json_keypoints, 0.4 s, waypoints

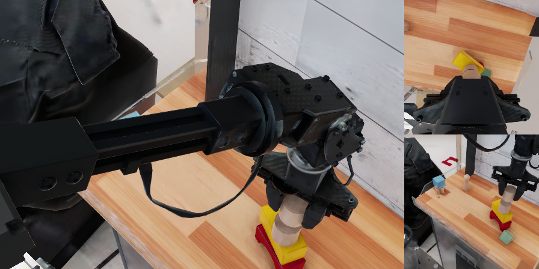R 280 -72 125, 2 1 -100, 20 -98 0, 29. Camera 33 -181 617, 41 39 -82, 69 -73 0
{"arm": {"points": [277.1, -73.5, 245.3, 275.0, -48.6, 125.4, 284.8, -96.2, 125.2]}}

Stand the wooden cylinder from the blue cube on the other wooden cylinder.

{"arm": {"points": [277.7, -69.2, 238.9, 275.5, -48.0, 119.0, 283.8, -88.8, 118.8]}}
